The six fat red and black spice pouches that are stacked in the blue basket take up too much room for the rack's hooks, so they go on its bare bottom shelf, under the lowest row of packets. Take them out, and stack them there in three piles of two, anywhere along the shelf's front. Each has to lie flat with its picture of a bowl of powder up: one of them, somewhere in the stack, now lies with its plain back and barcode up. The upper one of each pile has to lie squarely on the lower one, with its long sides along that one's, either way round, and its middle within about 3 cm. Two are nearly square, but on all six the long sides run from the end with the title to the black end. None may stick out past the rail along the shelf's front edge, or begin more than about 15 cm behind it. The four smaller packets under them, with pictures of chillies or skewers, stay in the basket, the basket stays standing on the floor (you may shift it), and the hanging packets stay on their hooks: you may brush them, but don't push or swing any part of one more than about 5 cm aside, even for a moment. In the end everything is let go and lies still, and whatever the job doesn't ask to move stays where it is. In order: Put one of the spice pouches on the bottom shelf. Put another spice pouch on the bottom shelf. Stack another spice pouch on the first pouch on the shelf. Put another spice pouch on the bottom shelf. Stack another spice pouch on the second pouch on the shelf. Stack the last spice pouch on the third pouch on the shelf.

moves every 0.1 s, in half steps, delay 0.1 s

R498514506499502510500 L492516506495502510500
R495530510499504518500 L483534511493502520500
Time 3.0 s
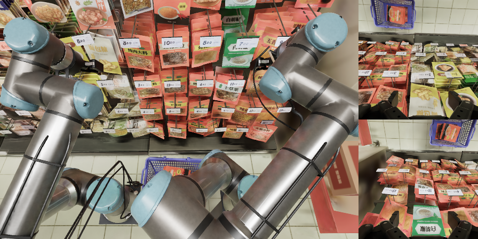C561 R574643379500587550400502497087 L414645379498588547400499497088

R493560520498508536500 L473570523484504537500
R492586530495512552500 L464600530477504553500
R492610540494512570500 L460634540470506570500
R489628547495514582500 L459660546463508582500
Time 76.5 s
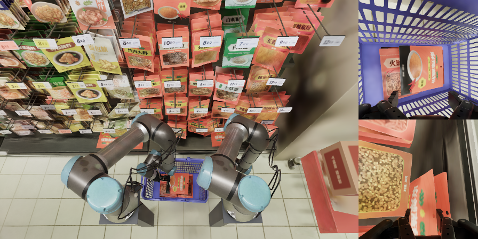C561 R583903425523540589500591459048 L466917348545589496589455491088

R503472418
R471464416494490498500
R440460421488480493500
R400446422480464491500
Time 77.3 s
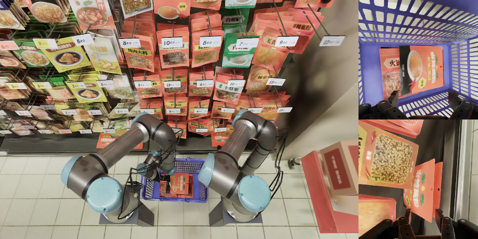C561 R569893407508548587513586451048 L466917348545589496589455491088

R329432396479438489460
R328452390481438489460
R326468386483438489490
R326492382483436489465
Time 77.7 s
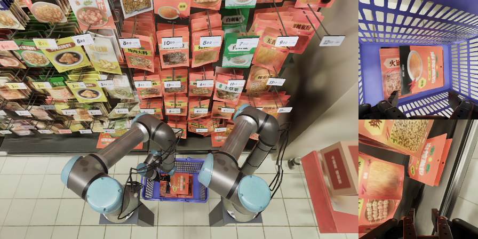C561 R548885394489556582530581449027 L466917348545589496589455491088

R326510380483434489480
R332536379481432487492
R335556377479428483492
R350586380475424477500
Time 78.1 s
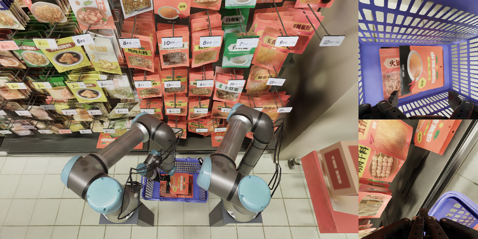C561 R528886381471563572547575454001 L466917348545589496589455491088

R364610384473422472500
R392638394472420464500
R415658403472422460500
R449676413474424457500
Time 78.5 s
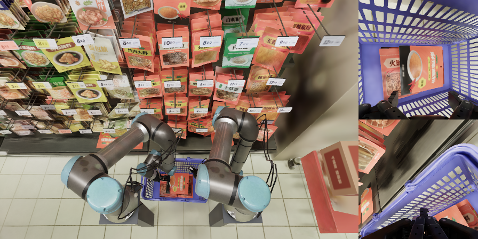C561 R511898367459574554568564465000 L466917348545589496589455491088

R474686420476428455500
R502680426478434455500
R520670429480440457500
R527648445484456459500
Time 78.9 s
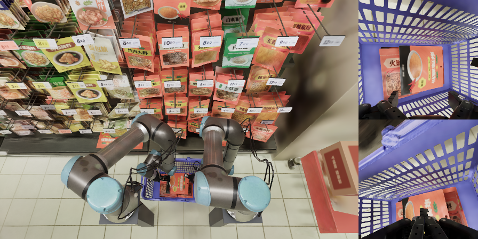C561 R507920358460586533587547483000 L466917348545589496589455491088

R526628461488470463500
R521610477492484467500
R517598487494492470500
R513580491497496478500
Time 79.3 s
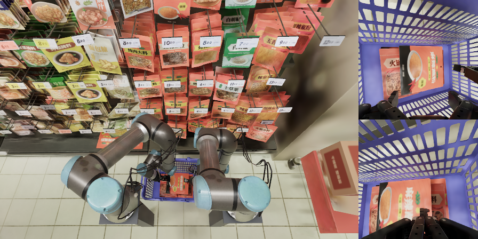C561 R510937353471593523595532494000 L466917348545589496589455491088

R508566494497498486500
R504546494498498492500
R502528496
R500516496
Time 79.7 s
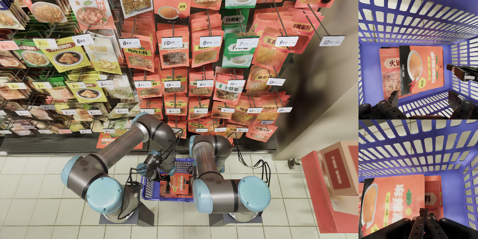C561 R511945353477595522597524495000 L466917348545589496589455491088

R500508496
R500504496
R500502496
hold
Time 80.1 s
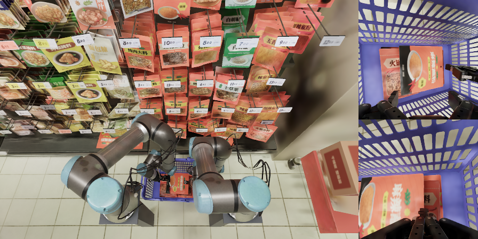C561 R511947352478595522597524495000 L466917348545589496589455491088

hold
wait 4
R494506500
R490514501500500504500
R490518501
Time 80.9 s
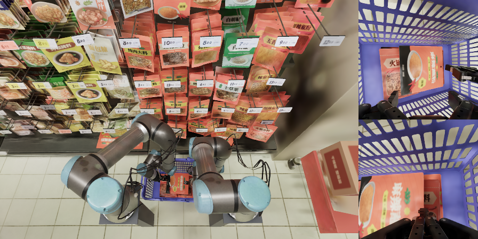C561 R511947352478595521597524495000 L466917348545589496589455491088

R492522502
R496524502
R498524500
R500524500
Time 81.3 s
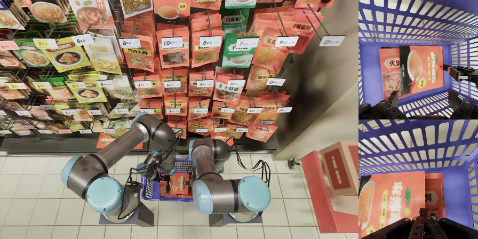C561 R510949352476595521597525496000 L466917348545589496589455491088

R500524500
R500518502
R500512502
R500508502
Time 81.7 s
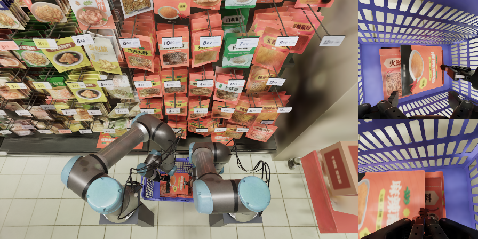C561 R510952352476595521597525495000 L466917348545589496589455491088

R500504502
hold
hold
hold
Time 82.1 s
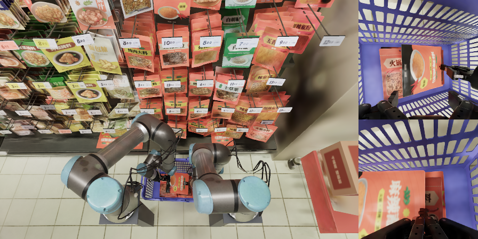C561 R510953352476595521597525495000 L466917348545589496589455491088

hold
R500502500
R500504500
R500508500
R500508500
R500508500
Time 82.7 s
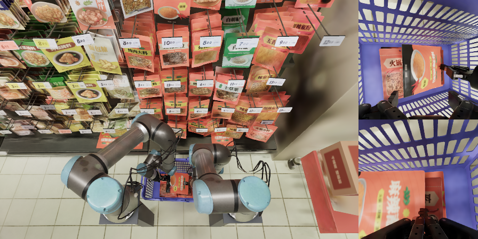C561 R510953352476595521597525495000 L466917348545589496589455491088

R500504498
hold
hold
hold
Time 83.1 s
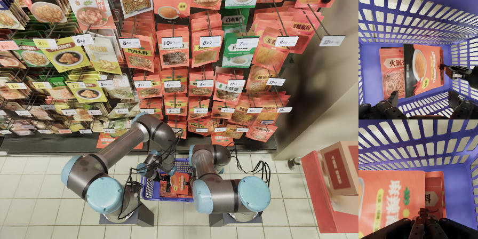C561 R510954352476595521597525495000 L466917348545589496589455491088

R500502498 L508518506500498498500
R500504498 L513536511500498494500
R500506500 L523564517498496492500
R500506500 L529588520499494488500
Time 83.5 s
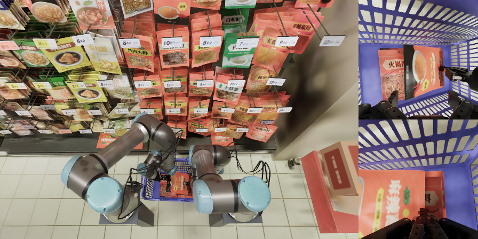C561 R510954352476595521597525495000 L467918349546589496588454491088

R500504500 L535604522497494486500
L537614524499494484500
L535606522499496488500
L531598520499498490500
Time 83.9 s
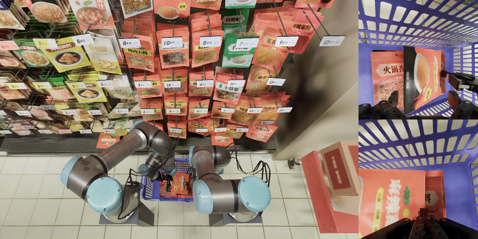C561 R510955352476595521597525495000 L472930353551586497586449493088

L536586510498498494500
L540580504
L544570498
L546564495498500496500
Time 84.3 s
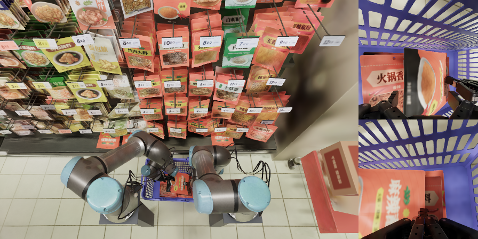C561 R510955352476595521597525495000 L476941355553584497584446494088

L536550494
L530538494
R500498502 L520522493500500498460
R500496502 L512510493500500500460
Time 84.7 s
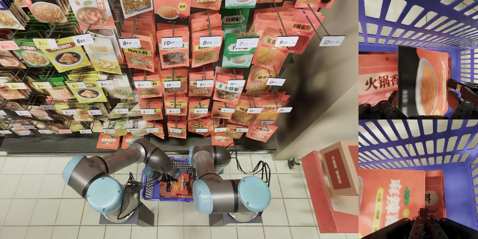C561 R510955352476595521597525495000 L481947355555584497584445495088

R500492502 L506502494500500500460
R500488502 L504498496
R500484502 L504494496500500500460
R500480504 L508488500500500500460
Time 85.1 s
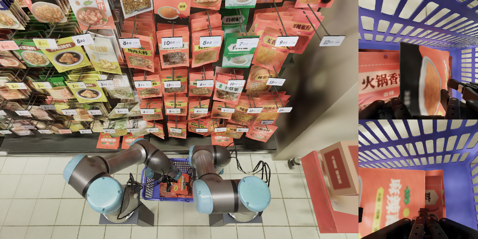C561 R510954351476595521597525495000 L482948354555584497584445495058

R500460506 L508484500500500500460
R500442506 L506480498500500500460
R504388498498500504500 L508474498500500500460
R511340491496498508500 L510468499500500500460
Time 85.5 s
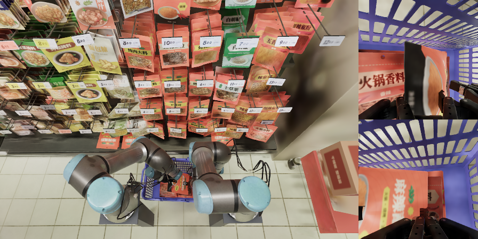C561 R510950351476595521597525495000 L483946354555584497583445495050

R515302481493496510500 L512462499500500500460
R517278475491494512500 L512456499500500500460
R522270471489494513500 L514452499500500500460
R524266471489494513500 L518448499500500500460
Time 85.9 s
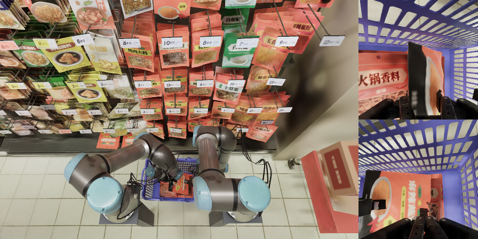C561 R512929349472594518596529496000 L484942354555584496583445495042

R538276470489494511500 L522442499500500500460
R552288471489494509500 L524434499500500500461
R576308472490496503540 L534422498500500500463
R596326473488496499540 L542412496500500500465
